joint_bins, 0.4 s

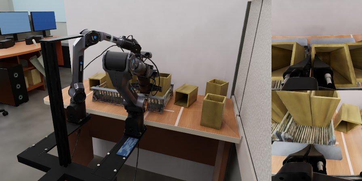R joints 2 45 -15 4 25 -4, 202 -141 99, 64 5 -77, 7 -100 0, 0. L joints -35 101 -75 25 47 -49, 385 -38 146, 53 0 -85, 0 -100 0, 7. Camera -770 -462 515, 87 35 -36, 37 -93 0

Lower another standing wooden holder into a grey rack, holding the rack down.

128 128 128 128 128 128 0 128 130 133 131 121 124 0
